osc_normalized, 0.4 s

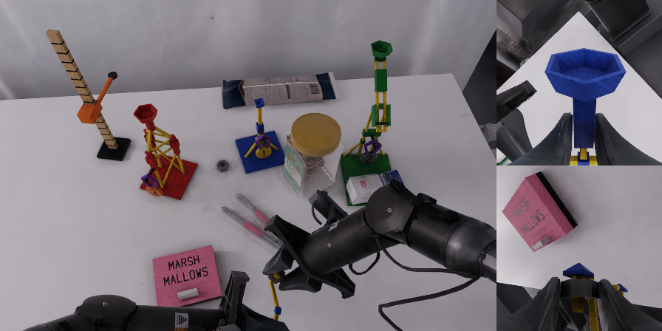R 207 -26 127, -2 64 -77, -48 -68 -55, 27. L 112 -14 153, 0 -91 -41, -75 28 -60, 13. Camera 3 5 707, 58 1 -82, -4 -100 -4

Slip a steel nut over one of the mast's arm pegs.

[0.004, 0.001, -0.002, 0.000, 0.000, 0.000, 0.59, 0.000, 0.000, 0.000, 0.000, 0.000, 0.000, 0.78]
